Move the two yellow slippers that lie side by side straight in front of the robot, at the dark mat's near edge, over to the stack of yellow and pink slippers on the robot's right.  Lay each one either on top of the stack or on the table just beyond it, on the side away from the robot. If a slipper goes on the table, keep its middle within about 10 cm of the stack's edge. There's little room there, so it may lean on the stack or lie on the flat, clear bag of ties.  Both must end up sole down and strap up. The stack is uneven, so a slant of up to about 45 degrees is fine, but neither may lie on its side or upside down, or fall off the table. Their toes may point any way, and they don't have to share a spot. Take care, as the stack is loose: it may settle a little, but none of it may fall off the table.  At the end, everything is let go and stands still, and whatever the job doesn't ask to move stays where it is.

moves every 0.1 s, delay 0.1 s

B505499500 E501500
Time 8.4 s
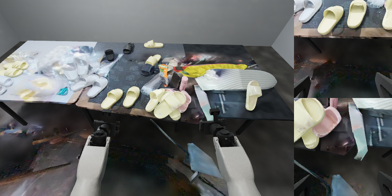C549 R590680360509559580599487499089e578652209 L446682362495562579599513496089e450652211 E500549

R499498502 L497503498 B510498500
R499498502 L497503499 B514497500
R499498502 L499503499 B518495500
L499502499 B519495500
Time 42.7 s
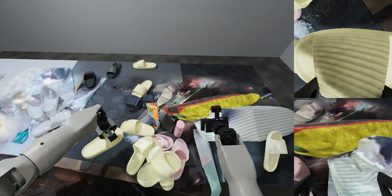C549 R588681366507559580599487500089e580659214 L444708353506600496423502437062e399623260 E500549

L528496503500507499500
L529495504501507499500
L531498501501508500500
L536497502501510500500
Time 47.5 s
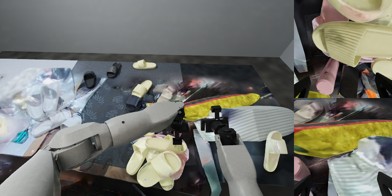C549 R588681366507559580599487500089e580659214 L538692347507600496400507503088e443619293 E500549

L498502501
L498502501
L498502500
hold
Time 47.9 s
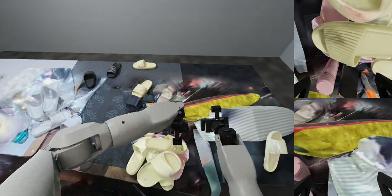C549 R588681366507559580599487500089e580659214 L538693347507600497400507503088e443619293 E500549

hold
hold
hold
hold
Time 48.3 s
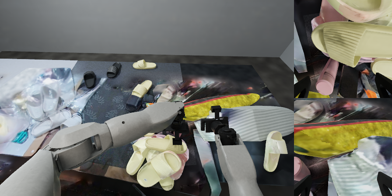C549 R588681366507559580599487500089e580659214 L538693347507600497400507503088e443619293 E500549

hold
hold
hold
hold
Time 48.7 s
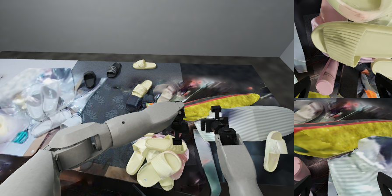C549 R588681366507559580599487500089e580659214 L538693347506600497400507503088e443619293 E500549

done
